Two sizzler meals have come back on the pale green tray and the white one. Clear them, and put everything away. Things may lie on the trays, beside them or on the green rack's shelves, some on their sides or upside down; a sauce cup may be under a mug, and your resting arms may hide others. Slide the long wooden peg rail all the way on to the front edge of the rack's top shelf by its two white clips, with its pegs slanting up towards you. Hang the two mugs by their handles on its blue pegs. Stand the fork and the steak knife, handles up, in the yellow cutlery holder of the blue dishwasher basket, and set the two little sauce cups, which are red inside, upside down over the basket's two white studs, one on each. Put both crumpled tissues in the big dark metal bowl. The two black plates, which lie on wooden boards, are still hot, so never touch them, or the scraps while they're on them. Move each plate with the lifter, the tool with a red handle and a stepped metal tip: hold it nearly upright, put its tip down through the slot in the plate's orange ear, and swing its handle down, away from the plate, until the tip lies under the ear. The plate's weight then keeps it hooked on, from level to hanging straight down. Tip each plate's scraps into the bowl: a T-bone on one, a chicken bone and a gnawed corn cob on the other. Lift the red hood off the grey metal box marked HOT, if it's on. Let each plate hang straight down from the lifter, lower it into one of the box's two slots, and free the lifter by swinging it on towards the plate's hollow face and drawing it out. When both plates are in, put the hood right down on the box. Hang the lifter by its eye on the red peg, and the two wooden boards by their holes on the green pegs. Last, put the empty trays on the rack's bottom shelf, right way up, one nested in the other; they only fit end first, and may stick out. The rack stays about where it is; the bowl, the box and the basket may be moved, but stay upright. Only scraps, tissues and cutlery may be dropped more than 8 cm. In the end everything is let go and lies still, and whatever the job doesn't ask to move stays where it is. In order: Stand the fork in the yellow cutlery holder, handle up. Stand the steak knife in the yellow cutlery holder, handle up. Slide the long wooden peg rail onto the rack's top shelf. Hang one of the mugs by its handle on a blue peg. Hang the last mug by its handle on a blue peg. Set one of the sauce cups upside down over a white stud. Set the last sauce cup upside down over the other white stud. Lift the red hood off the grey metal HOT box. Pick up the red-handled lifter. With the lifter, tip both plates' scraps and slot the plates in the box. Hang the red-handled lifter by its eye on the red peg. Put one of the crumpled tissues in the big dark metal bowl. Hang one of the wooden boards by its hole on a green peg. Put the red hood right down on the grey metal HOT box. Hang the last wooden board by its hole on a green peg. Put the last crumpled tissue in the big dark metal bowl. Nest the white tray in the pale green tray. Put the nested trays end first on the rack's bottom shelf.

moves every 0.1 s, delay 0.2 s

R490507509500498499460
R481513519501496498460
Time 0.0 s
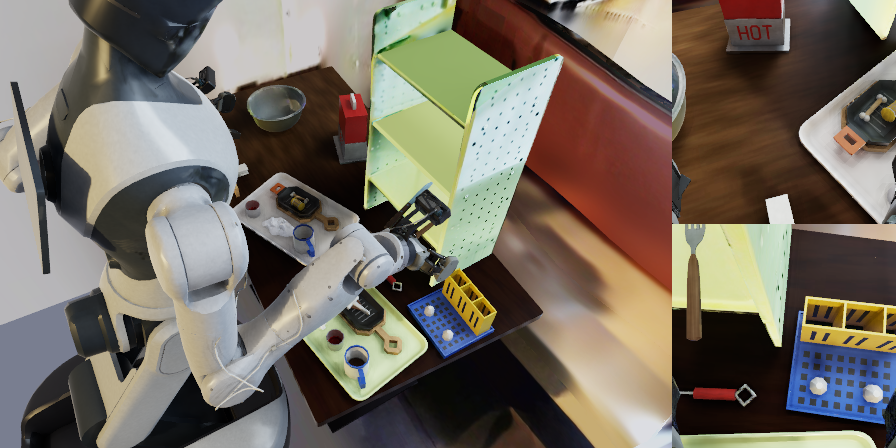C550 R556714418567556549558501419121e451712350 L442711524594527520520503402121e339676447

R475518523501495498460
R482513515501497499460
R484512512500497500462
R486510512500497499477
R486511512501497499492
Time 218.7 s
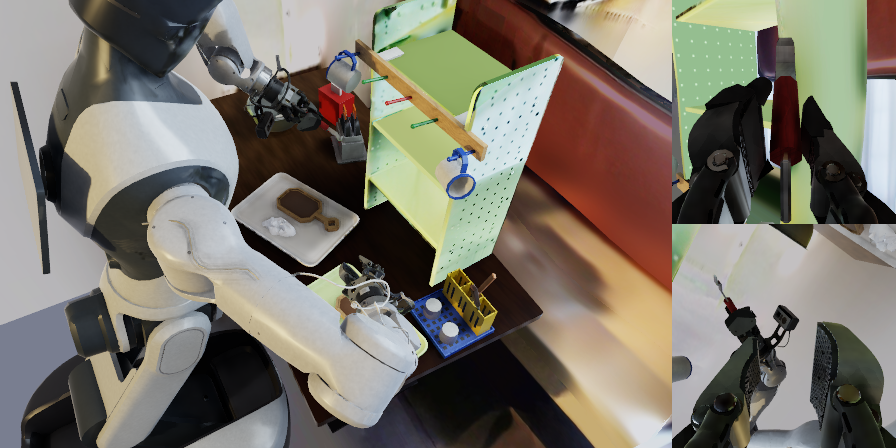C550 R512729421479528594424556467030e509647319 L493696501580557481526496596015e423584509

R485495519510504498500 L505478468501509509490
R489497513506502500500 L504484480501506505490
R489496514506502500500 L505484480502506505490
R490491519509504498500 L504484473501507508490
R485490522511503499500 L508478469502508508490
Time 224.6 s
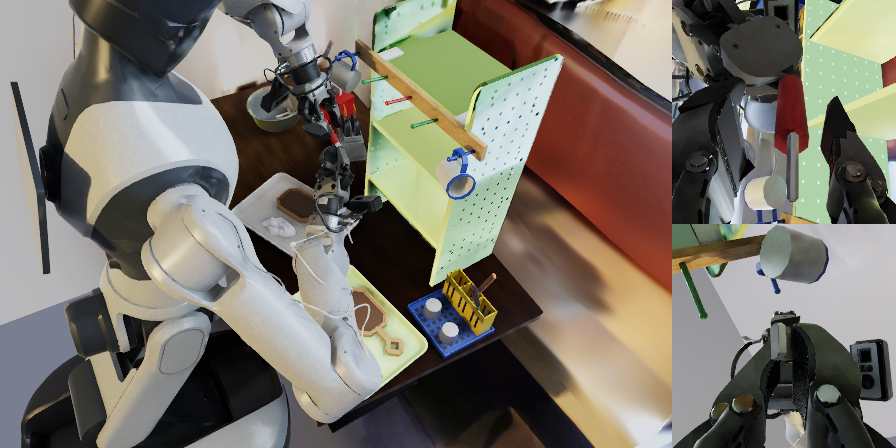C550 R504679460516450585426551544006e502684333 L500672461537587468557506582041e414568470

L500491503
L497485505
L497483505
L500489503
L500491502
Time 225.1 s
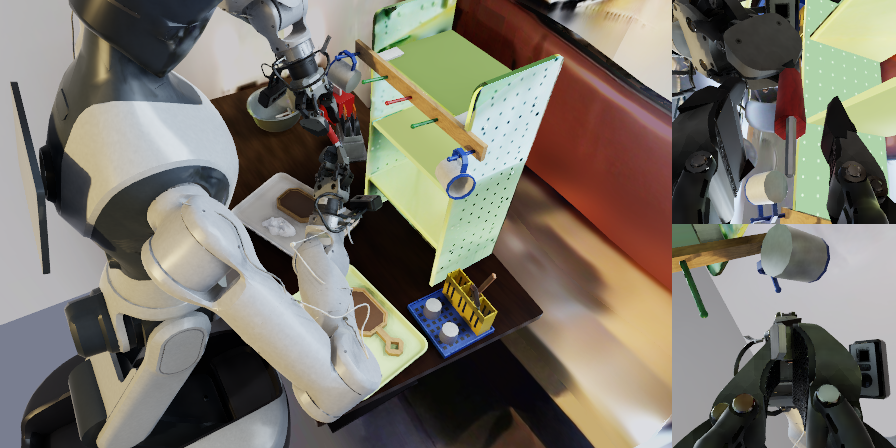C550 R504679460516450585426551544006e501685333 L498669462537587468557506582041e412567470

Re493505496 L499491502
Re492506496 L500490502e491499509
L500491502e492499511
L500491501
L500492502
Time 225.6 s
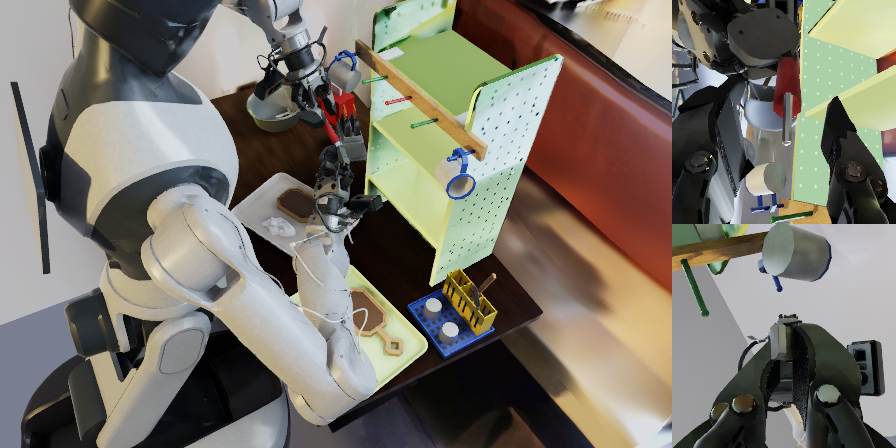C550 R504678460516449584426551545006e500686332 L497666463537587468556506582041e408566472

L500492502
L501494501
Re496503498 L502496500
Re496503498 L502497500
L502497500
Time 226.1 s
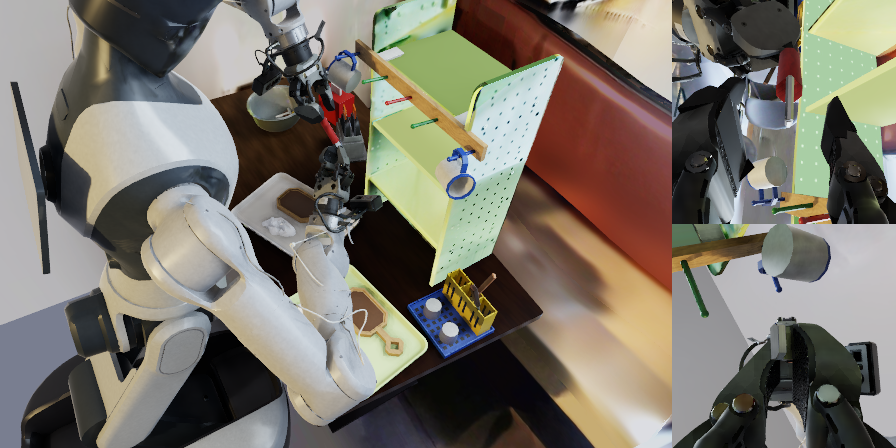C550 R504679460516449585426551545006e500686332 L496663464537587468557506582041e406566473

L502497500
L502497500
L502497500
L502498500
L502499500
hold
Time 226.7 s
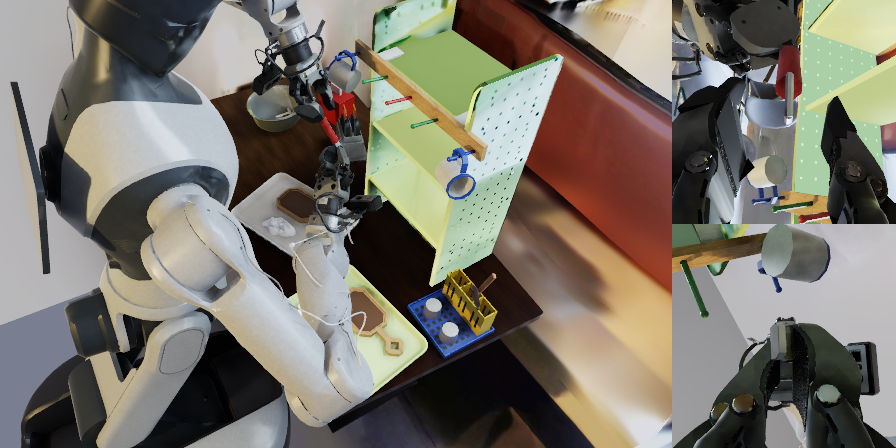C550 R504679460516449585426551545006e499687332 L496663464537587468557506582041e406566473

hold
hold
R503497496504501504494 L489506507503501500524
R505495492508502508494 L478514514505502500524
R504497492507502507494 L479513513504501500515
R509496492507502506494 L483519509504500501500
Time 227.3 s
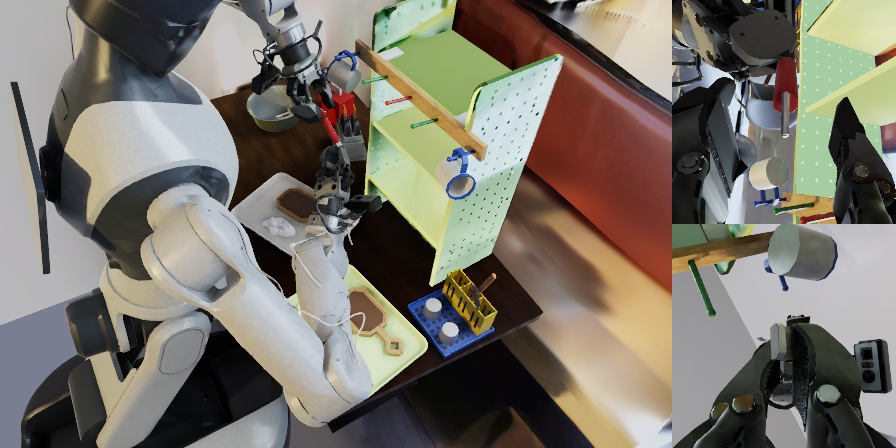C550 R505678459519447583425546547006e498688332 L494665466537588470558503582056e405566473

R516494491509503506494e485514502 L485528507505501501500
R519493491510504506494e483516503 L483534506505501503500e510502505
R518494490509505507494 L484535504504500505500
R515492491508505507494 L486535500503500507500
R514491491508506506494 L486536500504500508500
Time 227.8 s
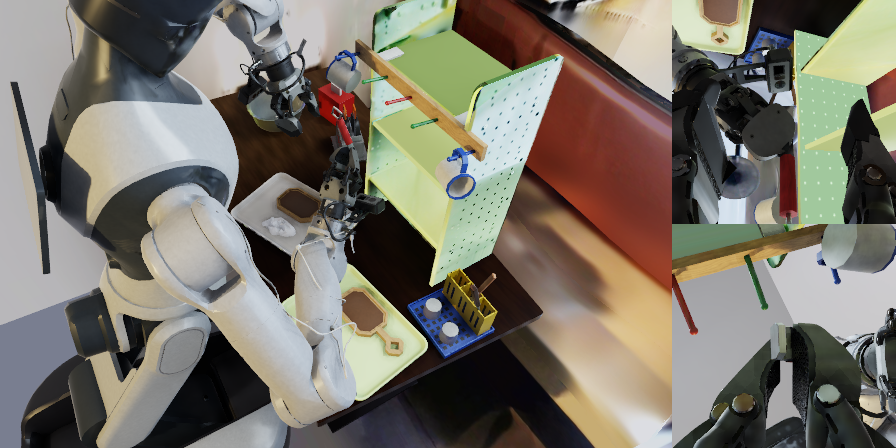C550 R512675455529438572423529557006e492694333 L486677471535591477558498581065e406566474

R509491492507507507494 L488537499504500509500
R505492493506507508494e480515504 L490538497503499510500
R501491493507506508494e476516505 L491537497503499511500
R501492492507507509494 L490537498503499510500
R500492493506507509494 L491537498503498509500
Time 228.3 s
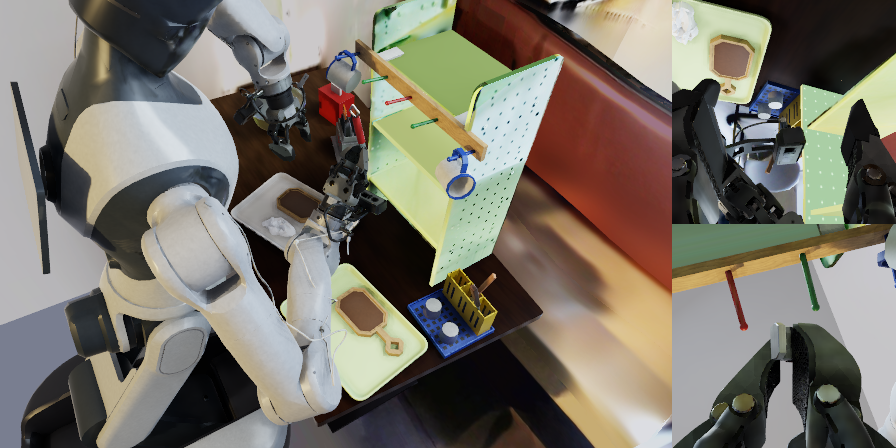C550 R517671451545434560427513568006e486699335 L480695471522596483557502582065e420570473

R499491494506506509494 L490536498503498509500
R499492494505506509494e471515509 L489536499503499507500e529519512
R499492495505507509494e465517511 L487536500503499506500e527520518
R501493493506508509494 L486536497502498506500
R506493498506507508494 L486535499503498505500
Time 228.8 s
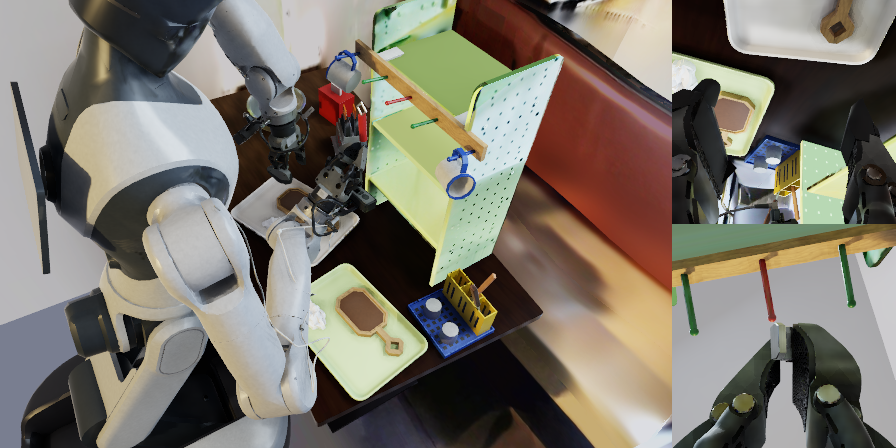C550 R517667448561437548436496576006e475705339 L476713471509599490553504584065e436578474

R511494502505506508494e475512522 L485535501503499504500e524524513
R514495504505506507494e471512525 L485535503503498503500e522526519
R510499501504504505494 L485535500502498503500
R503500500 L485535501502498502500
Re482503504 L486532503503498502500e518529515
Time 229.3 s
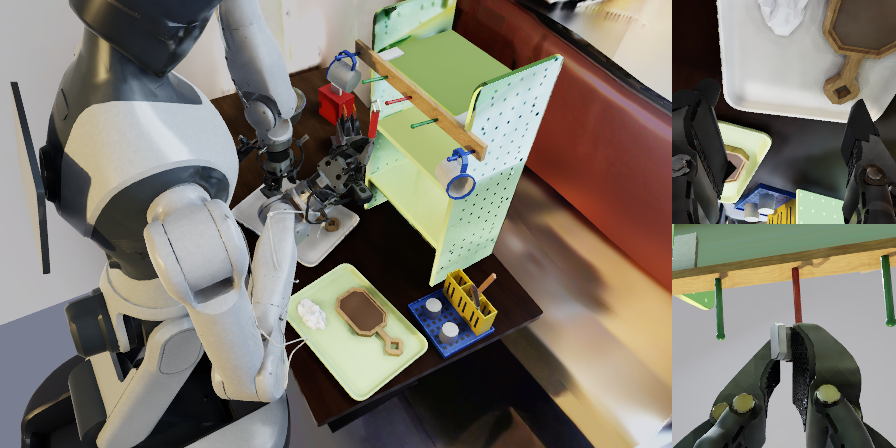C550 R521664448574442535446481582006e463711348 L469731472503600496550502587065e448590480

Re477503505 L490521502e510520519
R502502498 L494517497
L497517499500500500500
Re484501505 L496517501
Re479501506 L497514501501500500500e505516513
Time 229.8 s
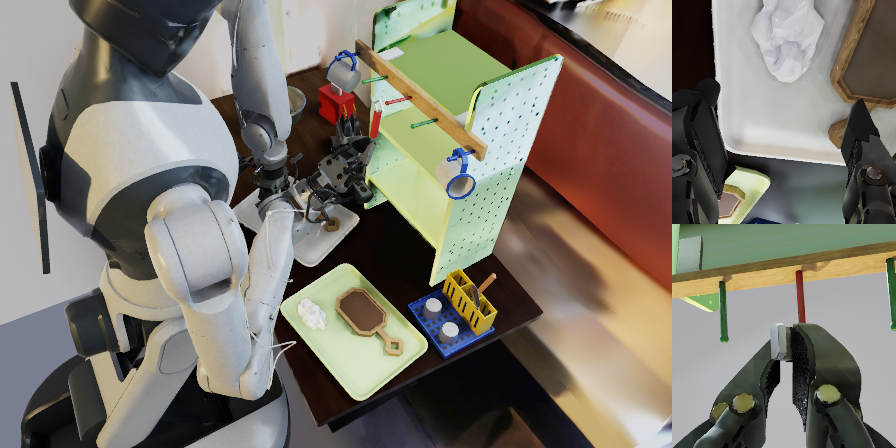C550 R522664448574443534447480582006e456712350 L465743473501600498548501588065e455601485

R501502498 L497511501e503514515
L498509497
L499507498500499501500
Re487500505 L499506500
Re484500506 L499506500e501508508
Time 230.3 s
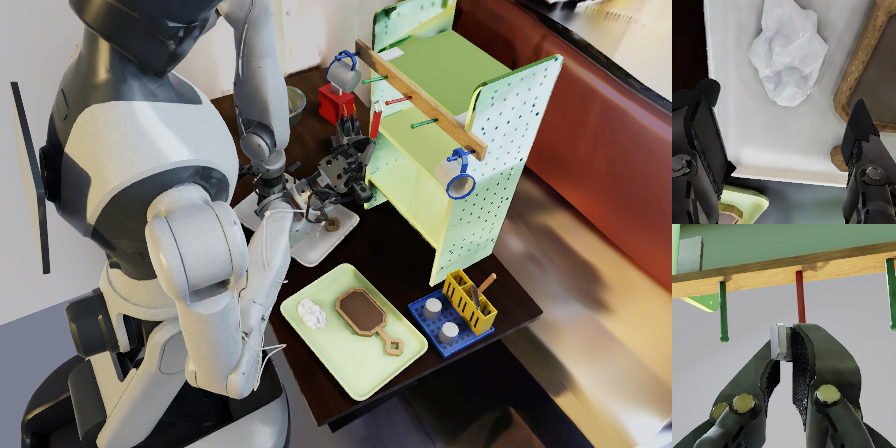C550 R522664448574443534447480582006e451712352 L463749474501600499547500588065e458608489

R502502499 L499507500e501509509
L499506499
L500503499
hold
hold
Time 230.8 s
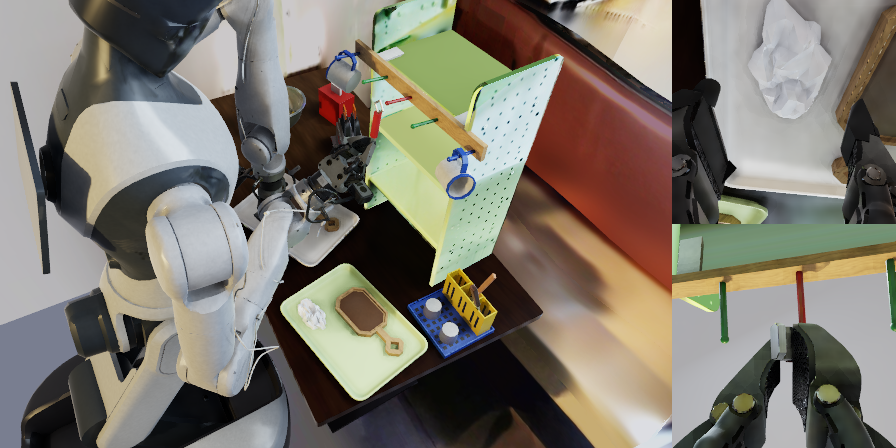C550 R522664448574443534447480582006e448712353 L463752474500600500546500589065e459611491

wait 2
R503500502
R506501505
R510501506
R512501507
R513500507e500501513
R512500507e499501513
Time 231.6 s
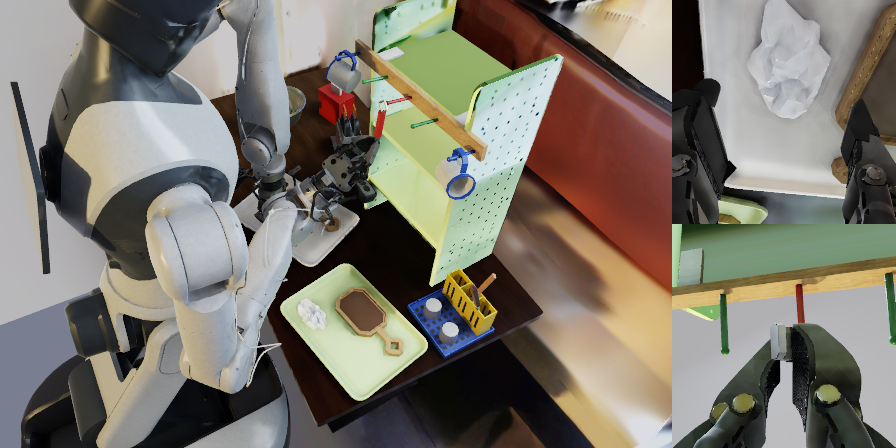C550 R524666450575443535447480582006e449713355 L463752474500600500547500589065e459611491

R509501504
R507500504
R507500504
R507500504
R506500504
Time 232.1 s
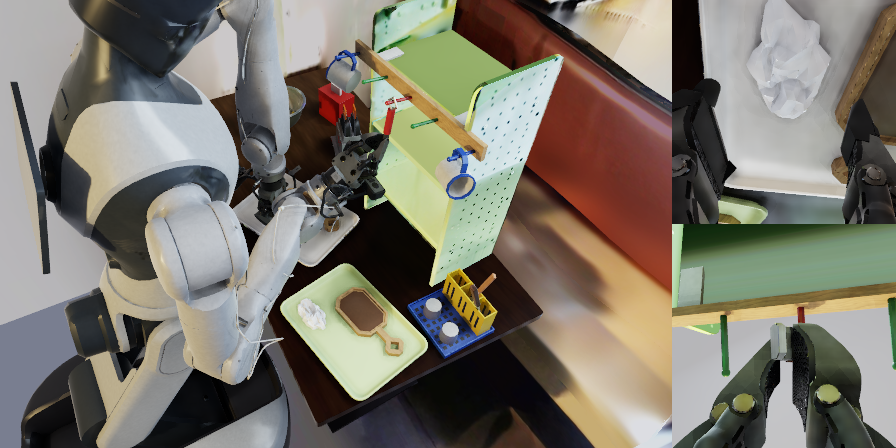C550 R529666452574443534447480582006e449713360 L463752474500600500547500589065e459611491

R505501503
R504503502
R502502501
hold
hold
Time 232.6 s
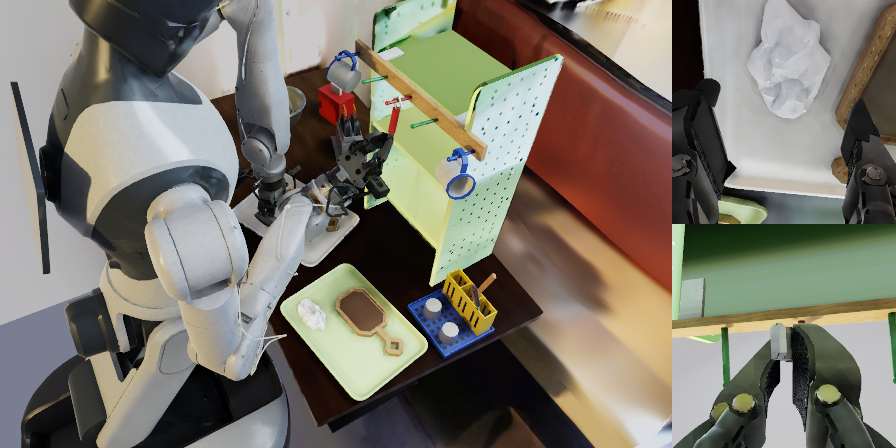C550 R531667454574443534447480582006e451713362 L463752474500600500547500589065e459611491

hold
R501500500500500500525 L498504501501506500500
R501500500500500500525 L497509503501512500500
R493506496500500500518 L495511504500514500500
R485511493 L494511505500514500500e503510501
R480515492 L494512505500514501500e503511503
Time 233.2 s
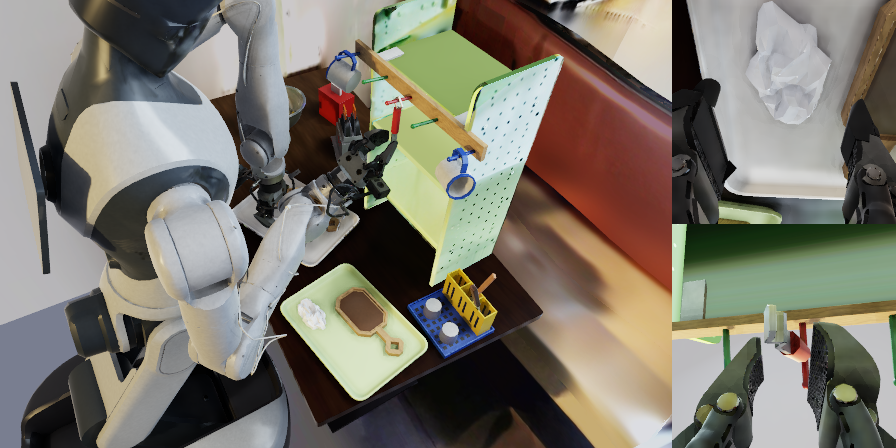C550 R531667454574442534447480582027e450713361 L463754474501600500556499583065e460613489

R479515493 L495512504500513501500
R487509496 L496514503501508500500
R495503499 L497517501
R498499499 L498514501e500516512
R498499499 L499509501e498511515
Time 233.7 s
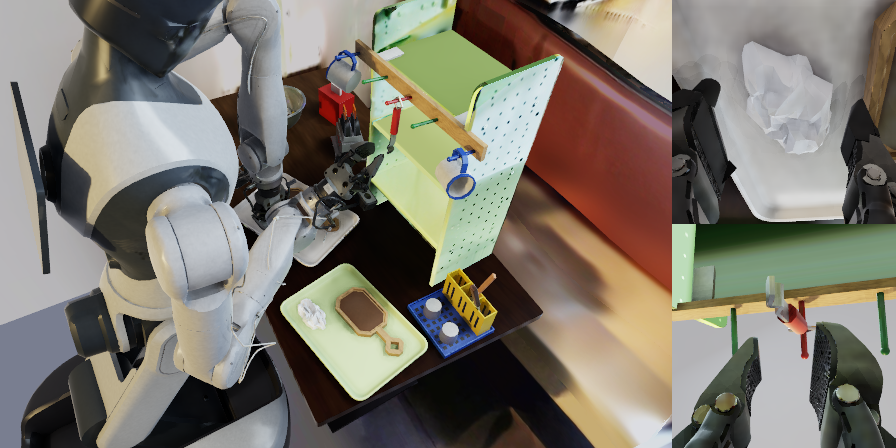C550 R525673451574443534447480582029e445713357 L461761475501600500572499570065e462618489

L499504499499499501460
L500501499499500501460
L502500502500500499460
L504501505501499498464
L503501504501499499465
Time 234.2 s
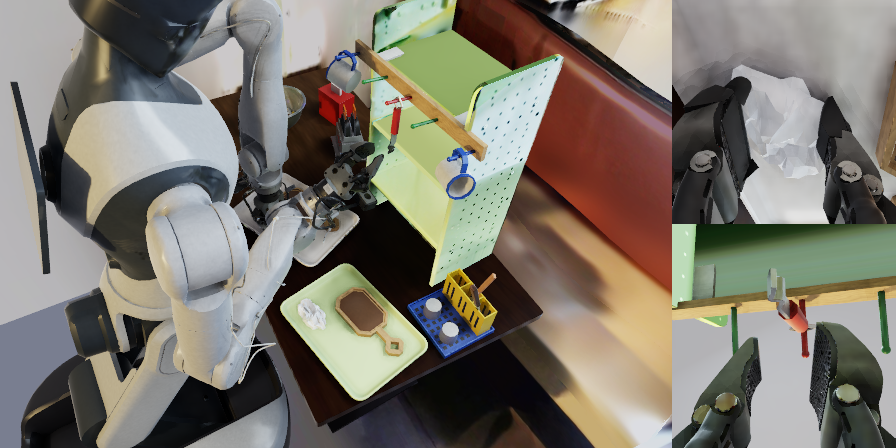C550 R524673450574443534447480582029e445713357 L459764474499600499572501569035e462622492

L503501504501500499465
L503496504
L503492504
L501489503
L500490501
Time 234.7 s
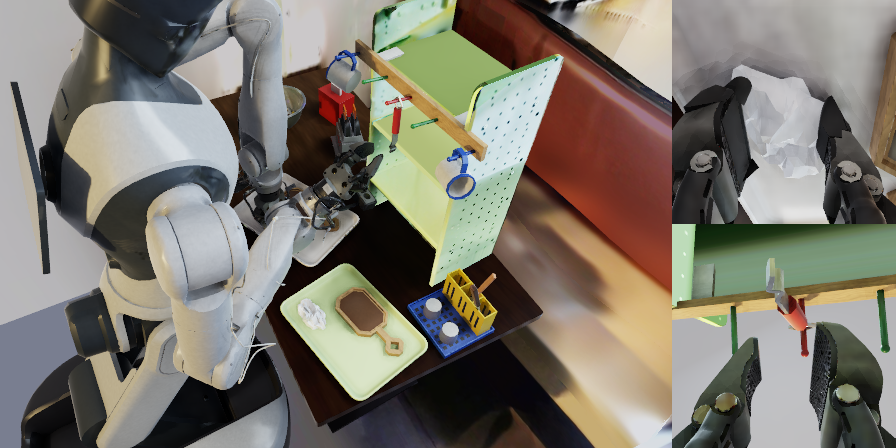C550 R524673451574443534447480582029e445713357 L460763475501600500572500569035e462622492

L500491500
L499492499
L499493499
L499493500
L499493500
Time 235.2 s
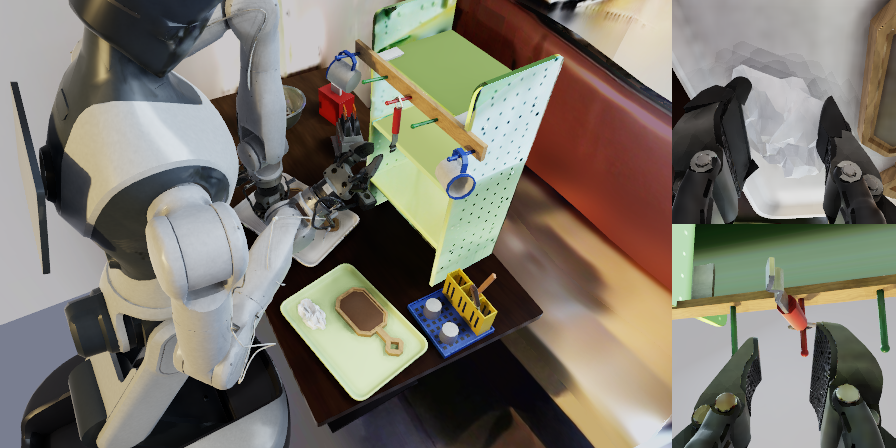C550 R524673451574443534447480582029e445713357 L461759476501600500572499569035e460617492

L499495500
L499498500
hold
hold
hold
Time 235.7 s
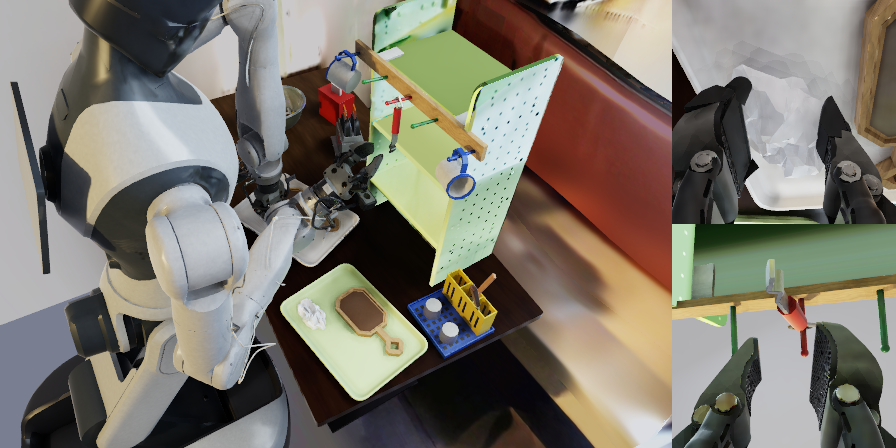C550 R524673451574443534447480582029e445713356 L461756476501600500572499569035e459614493

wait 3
R492503503497496500537 L500490511500496501490
R484506505495491499537 L500480522499493501490
R482508505495489499524 L502477528499493500490
R485506505494489499507 L501485532499492501490
R488503507494489499500 L501493536499491501490
R489502507494489499500 L502497539499490501490
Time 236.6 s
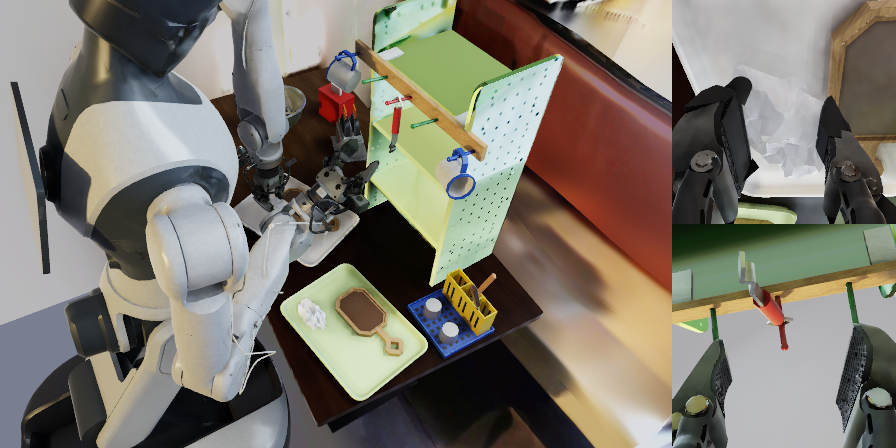C550 R519675452569444546437486576065e446712350 L460750483499600498566503575035e455608497

R493501505496493499500 L502498526499493500490
R493500505497493499500 L502498527500493500490
R491500508496490499500 L500497531499492501490e492498510
R490500508495489498500 L501496540499490501490
R494499505496493498500 L501498527500494500490
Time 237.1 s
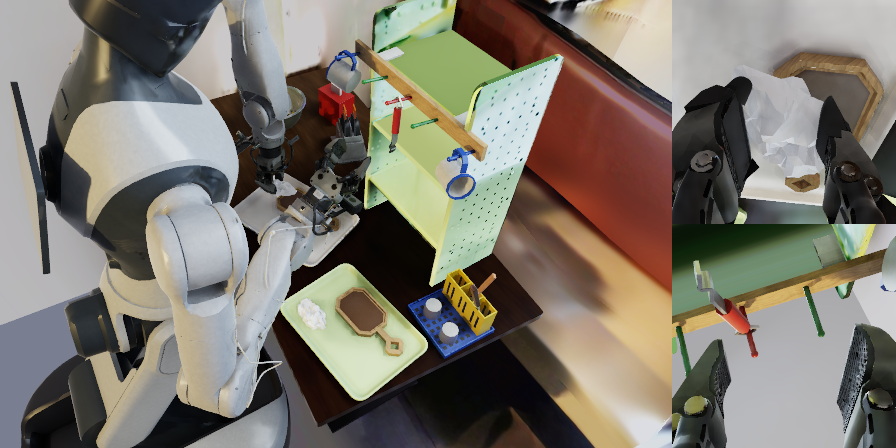C550 R514676456559448562425492566065e451710342 L460748498497600494554507584035e449606505

R495499505496493498500 L501497527501494500490
R492499508496490497500 L500495531499492500490
R491499508495489497500e511496492 L500493540500490500490
R495499505496493498500e505498495 L500496526500494500490
R497498504497494498500 L500494525500494499490
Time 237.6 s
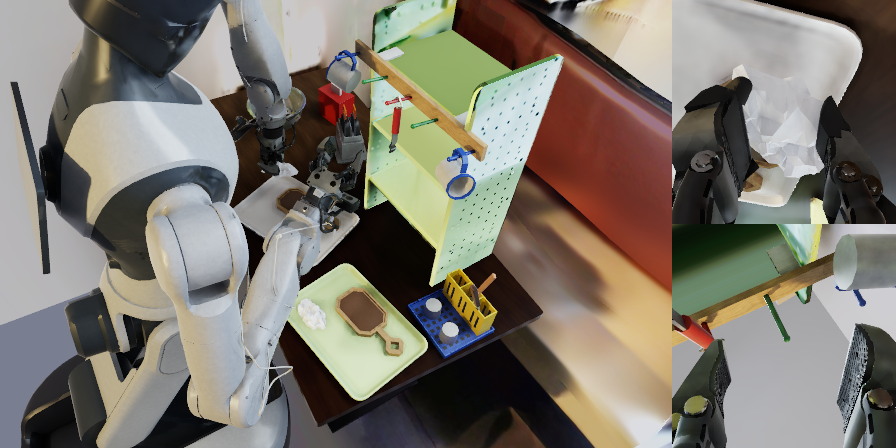C550 R509676460546452575415500552065e456708337 L460746514497600492542509590034e444605511

R494500507495491497500 L499491530500492499490
R494499507495490496500 L499489539500491499490
R498498503497494497500 L500493525500495499490
R498499504497494498500 L499493526501494499490e495498504
R495500506495491497500 L498490530500493499490
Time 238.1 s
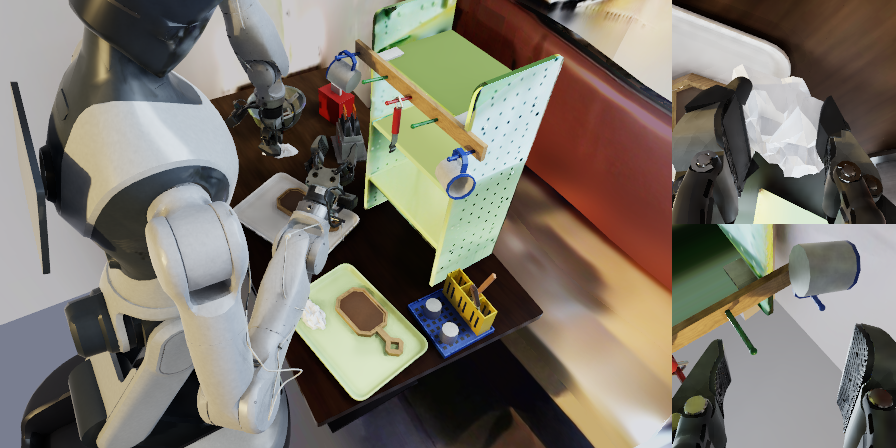C550 R505677463532457584408507539065e462707334 L459742528499599490530510595034e439604516

R495499506494490496500 L498488539501491499490
R498498503497494497500 L499492526501494499490
R499499502497494497500 L499494526502494499490
R496502504495491497500 L498494531501492500490
R497503504494490496500 L498494539502491500490
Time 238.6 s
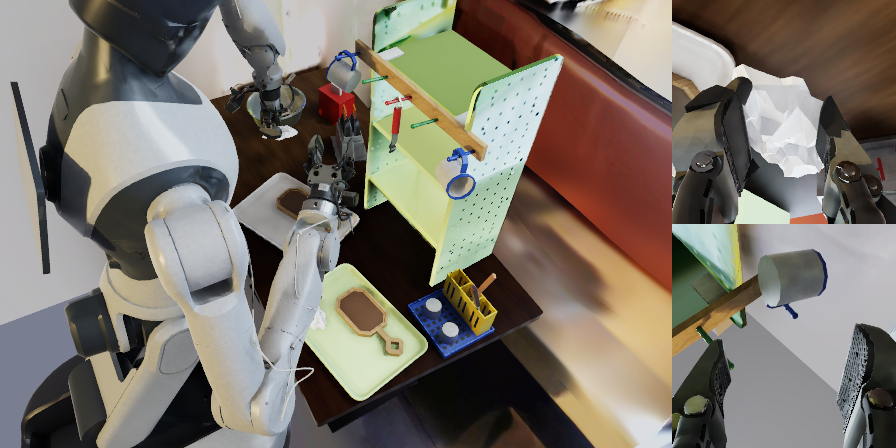C550 R502677465518462591404513524065e468705332 L458738541501600490519509598034e435604519

R500501502497494497500 L498497525502494500490
R502502502497494496500 L497498525502493501490
R498505503495491496500 L497498532502491501490
R499505502494491495500 L497498540503490501490
R501503501496494497500 L498499525501494501490
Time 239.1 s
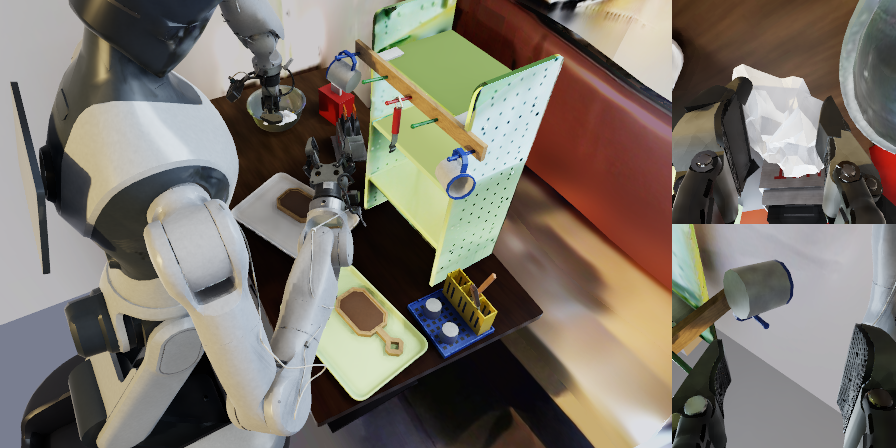C550 R499679467501469595402519508065e475702331 L458735555502600492505507600034e432606523

R502504501496494497500 L498500525502494500490
R500507501495491496500 L497502531503491501490
R501508500494491495500 L496502538503489502490
R502505500496495497500e507498503 L498502525502494501490
R502506499496494497500e508497503 L499508523502494500490
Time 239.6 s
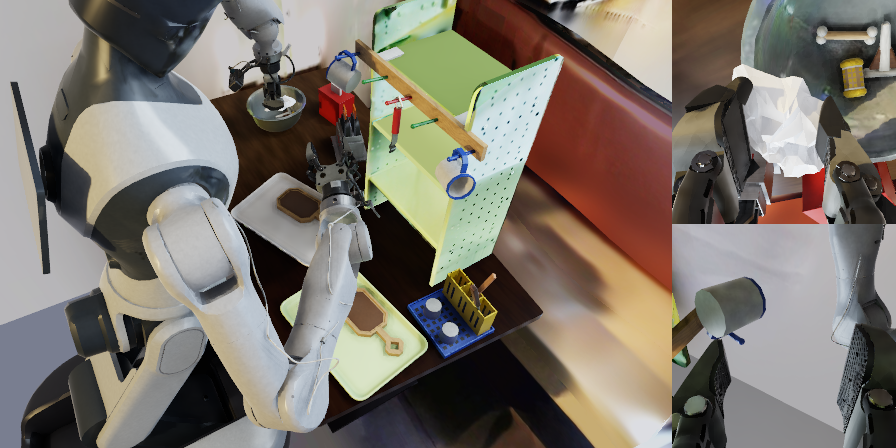C550 R498682467485478596404525491065e482699331 L457735571501600496489504599034e431612526

R502509498495491496500 L499515527502492500490
R505510497494490495500 L497517531503491501490
R506515493493488494500 L498511517502495501540
R508520490491487493500 L500504506501499500540
R514525486490487493500 L501501501500500500540
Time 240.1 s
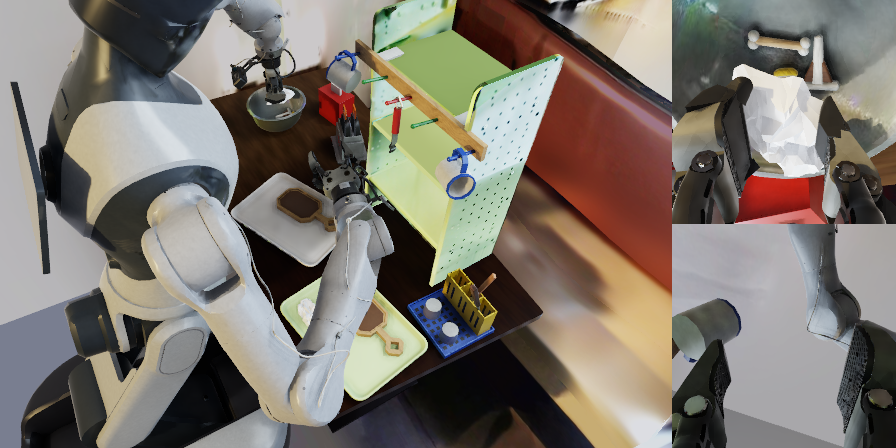C550 R497687466468489594409530472065e488696333 L456740584500600500476500597036e430623530

R517526483491487493500 L501500501500500500525
R515519489494492496500e523480501 L500500500500500500511
R515517488495495497500e522478498
R514524481493492495500
R519527479492492495500
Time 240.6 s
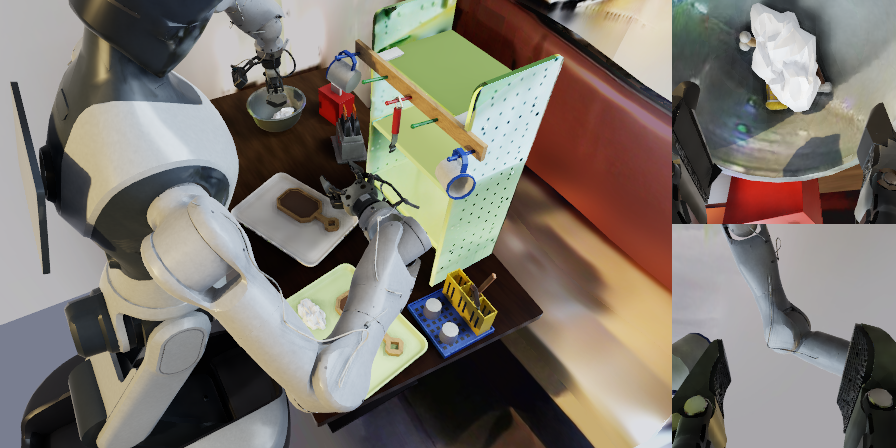C550 R501698459448505585420533450065e498689335 L456740585500600500475500597084e430624531

R514515489496496498500
R513513487496497498500e513483499
R513519480494495496500e516478498
R520525475492495494500
R514514485495497497500
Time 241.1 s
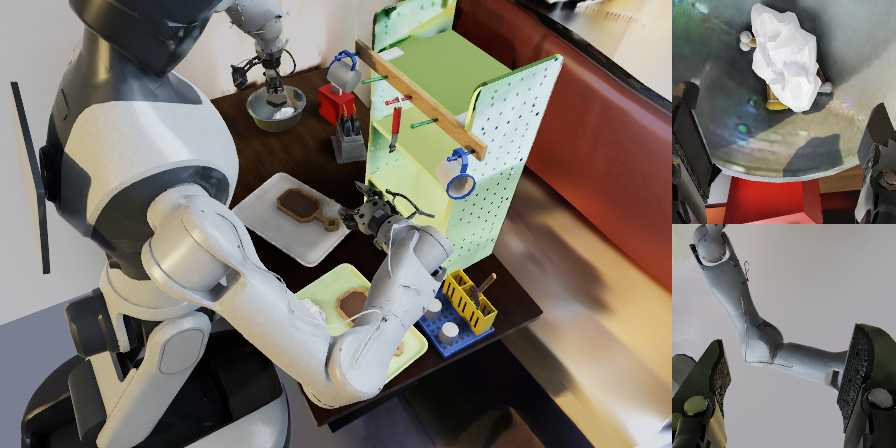C550 R507709450439516578429532437065e505682335 L456740585500600500475500597084e430624531

R513512485495498497500
R514516479494497496500e510481497
R519520474492498495500e511478496
R514513482494499496500
R513510482495500497500
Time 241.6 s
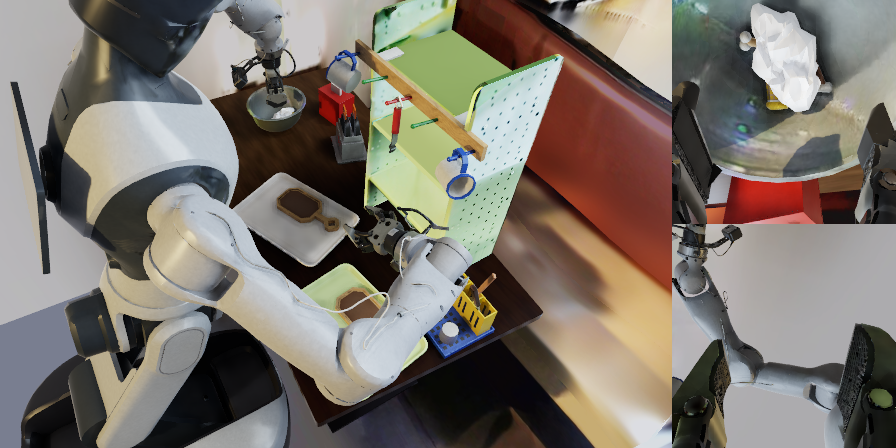C550 R513718440436529571435529429065e509675334 L456740585500600500475500597084e430624531

R514514476494500496500
R518518471492500495500e504483493
R512510482495500497500e506484496
R512509481494501496500
R514511474492502496500
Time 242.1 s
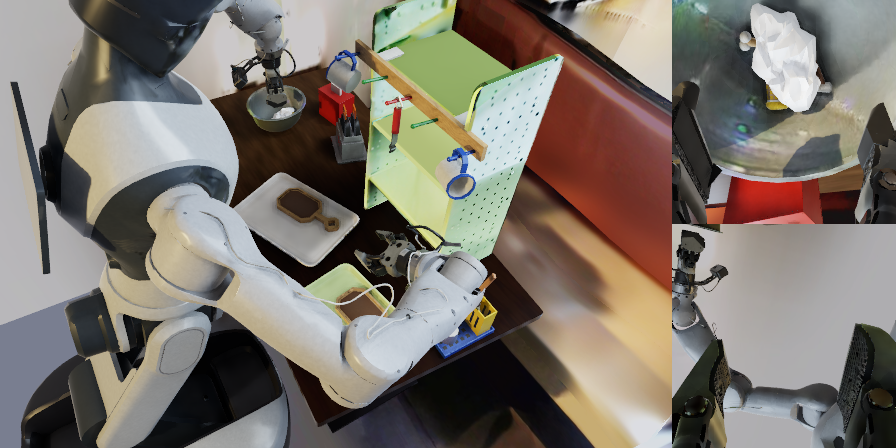C550 R519726428437541566438525426065e511669332 L456740585500600500475500597084e430624531

R517514468491503495500
R511508480495502497500
R511507480494503497500
R513509473492503497500e499485489
R515510467491504496500e498483487
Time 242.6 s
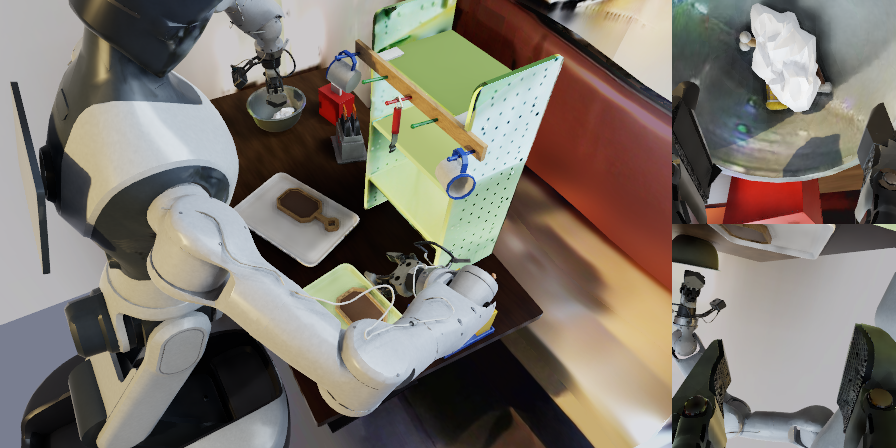C550 R525732417442552562438520425065e511664327 L456740585500600500475500597084e430624531

R512506479494503497500
R511504479494504497500
R512507472491506496500
R514508466490507496500
R509503480495504498500
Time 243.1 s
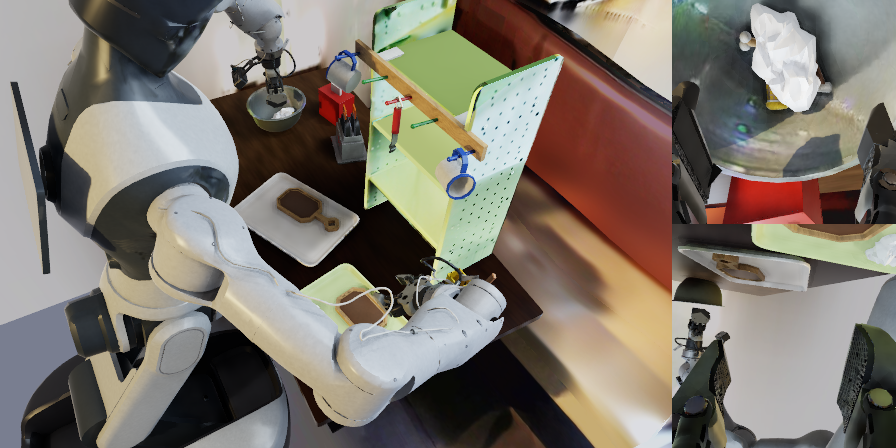C550 R530737404449564558434514426065e509660322 L456740585500600500475500597084e430624531

R509505480494504498500
R511508474491506498500e498487493
R512509470491506498500
R509505479494504498500
R507508485495504498500
